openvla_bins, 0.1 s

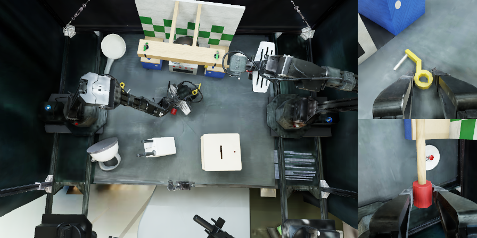R 254 -177 779, -11 -20 97, 11 -98 -18, 23. L 74 -127 1056, 75 -42 51, 56 82 -15, 23. Camera 1029, -1 -18 -98

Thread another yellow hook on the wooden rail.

128 128 128 128 128 128 0 127 127 125 126 129 126 0
